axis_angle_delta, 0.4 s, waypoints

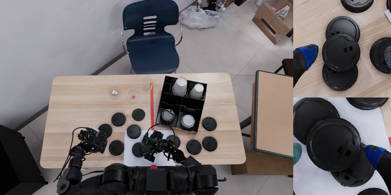R 196 36 41, 17 46 -87, 94 -35 -1, 94. L 242 309 99, 58 -32 -75, -49 -87 -1, 94. Camera -20 46 1293, 38 0 -92, -1 -100 0

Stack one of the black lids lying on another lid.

right position: 0.1 0.1 -0.3; rotation: 1.00 -0.07 -0.01 0.4; gripper: 6.2
left rotation: 0.63 0.02 -0.77 0.1
